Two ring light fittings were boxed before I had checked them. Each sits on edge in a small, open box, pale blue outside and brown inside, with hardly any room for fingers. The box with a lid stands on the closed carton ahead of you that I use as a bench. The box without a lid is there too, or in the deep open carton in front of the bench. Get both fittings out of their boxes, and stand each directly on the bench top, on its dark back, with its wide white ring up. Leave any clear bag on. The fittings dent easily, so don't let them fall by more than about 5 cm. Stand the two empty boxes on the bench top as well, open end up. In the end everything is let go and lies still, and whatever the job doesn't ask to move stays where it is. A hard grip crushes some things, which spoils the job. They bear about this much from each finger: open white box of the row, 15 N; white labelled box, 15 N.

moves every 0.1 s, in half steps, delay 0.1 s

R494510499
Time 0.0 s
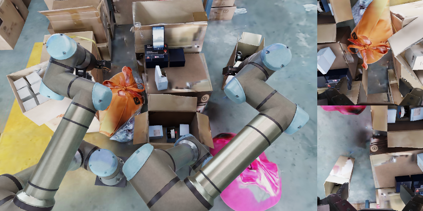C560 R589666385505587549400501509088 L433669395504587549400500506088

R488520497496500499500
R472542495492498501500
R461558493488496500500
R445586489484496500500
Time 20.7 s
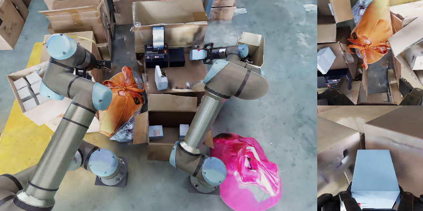C560 R574746494435561545502561421066 L433669395504587549400500506088

R498492514478500497500
R499496510482500500500
R497498506492500501500
hold
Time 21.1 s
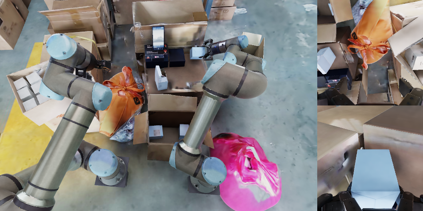C560 R573745497436567537503550414066 L433669395504587549400500506088

hold
hold
hold
R499500492506500501500
R500500486512500500500
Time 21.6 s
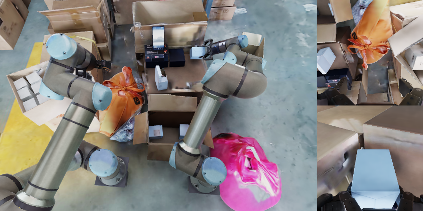C560 R573745497435567537502550414066 L433669395504587549400500506088

R503498474524500501500
R506496467532500502500
R507496461534500502500
R507496463530500502500
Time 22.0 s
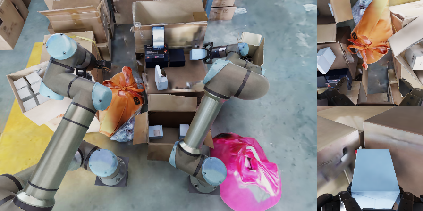C560 R573745492435560546502563422066 L433669395504587549400500506088

R507498465526500501500
R507500463524500501500
R505498460518500500500
R505494458514500502500
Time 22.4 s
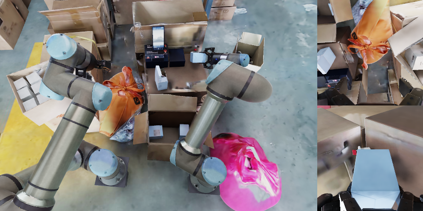C560 R574746485434551555501574433066 L433669395504587549400500506088

R506490454510500501500
R508488453508500501500
R503484446511494489500
R499480441517486480500
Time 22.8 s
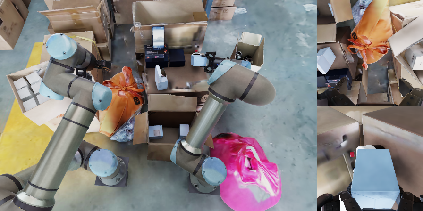C560 R574745476434547558501578438066 L433669395504587549400500506088

R493476441525474463500
R491474446528468453500
R493480461536464438500
R494486471539462432500
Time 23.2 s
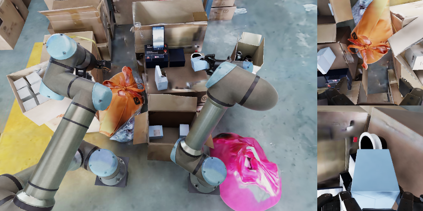C560 R573741466436554555530583453066 L433669395504587549400500506088

R505498478547462417500
R513504477550464408500
R521518480551472402500
R524526483549478403500
